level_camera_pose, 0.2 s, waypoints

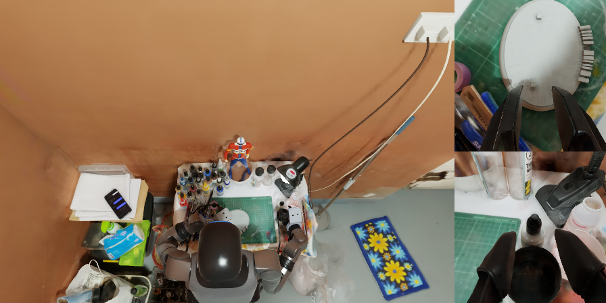R 267 1099 336, -18 41 90, 98 0 19, 37. L 0 1137 277, 45 85 29, 57 -2 -82, 27. Camera 1197, 1 87 49, 100 -1 0
R567775334482541590598500519037 L500784319545585529557498418027

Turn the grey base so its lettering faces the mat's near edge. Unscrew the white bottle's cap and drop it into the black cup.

R566778338483541589598500519036 L500789321546584530556499417026
